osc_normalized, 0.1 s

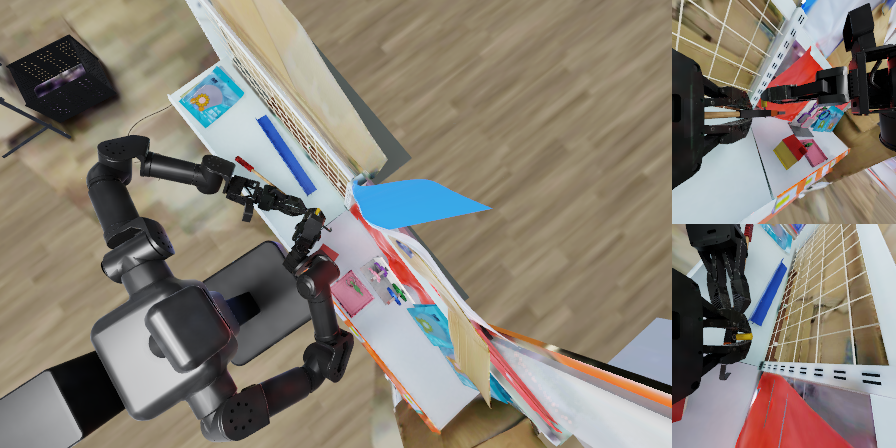R 453 124 156, 55 45 -71, 48 -86 -17, 15. L 414 164 127, 61 -72 -33, -65 -23 -72, 16. Camera 418 -52 1194, 6 10 -99, 84 -55 0

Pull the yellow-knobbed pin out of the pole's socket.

[0.017, -0.009, 0.013, -0.020, 0.013, 0.028, 1.00, 0.007, 0.003, 0.005, 0.000, -0.002, 0.004, 1.00]
